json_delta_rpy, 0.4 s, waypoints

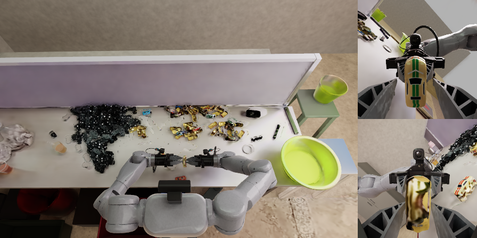R 331 -58 121, 0 100 0, 70 0 -71, 30. L 333 -21 123, 0 -100 0, -71 0 70, 46. Camera -112 -24 1333, 52 1 -85, 0 -100 -1

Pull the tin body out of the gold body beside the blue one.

{"right": {"position": {"x": -0.2, "y": -0.1, "z": 0.0}, "grip": 0.00}, "left": {"position": {"x": -0.7, "y": -7.7, "z": -0.2}, "rotation": {"roll": 0.1, "pitch": 0.0, "yaw": -0.1}}}
